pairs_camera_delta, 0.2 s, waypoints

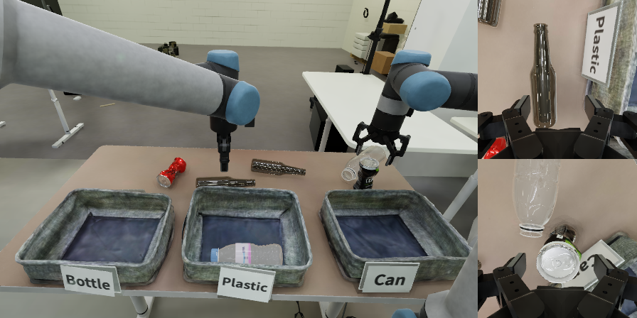R 413 -6 748, -2 83 56, 75 38 -54, 78. L -45 6 725, -3 85 53, 8 53 -84, 65. Camera 552, 2 -83 -56

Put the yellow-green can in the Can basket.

L: position x=-11 y=+16 z=+44 rotation rx=+2.1 ry=-0.4 rz=-0.3
